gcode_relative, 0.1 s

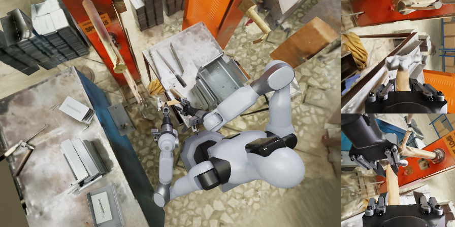R 432 168 211, 74 36 -57, 67 -29 68, 56. L 451 227 180, 77 -32 -55, 52 -19 83, 29. Camera 215 306 1267, 16 -7 -99, -43 -90 0

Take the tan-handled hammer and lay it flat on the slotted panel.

T1 G91 G1 X-3.4 Y-7.1 Z7.8 A1.2 B0.8 C-0.6 S56.2
T2 G91 G1 X-3.7 Y13.8 Z-1.1 A-0.5 B0.4 C1.8 S0.0
